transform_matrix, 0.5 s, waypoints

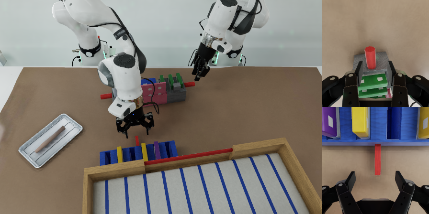R 593 -104 55, 23 6 -97, 17 -99 -2, 80. L 315 156 117, 16 -24 -96, 98 13 13, 45. Camera 1060 -13 860, -60 1 -80, 1 100 0
right matrix: 0.958 0.170 0.229 0.593 0.161 -0.985 0.056 -0.104 0.235 -0.017 -0.972 0.055; gripper: 0.080
left matrix: -0.096 0.983 0.159 0.315 0.960 0.134 -0.245 0.156 -0.262 0.129 -0.956 0.117; gripper: 0.045

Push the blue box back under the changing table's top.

right matrix: 0.953 0.165 0.254 0.612 0.160 -0.986 0.040 -0.106 0.257 0.002 -0.966 0.043
left matrix: -0.130 0.976 0.174 0.310 0.952 0.172 -0.252 0.156 -0.276 0.133 -0.952 0.121
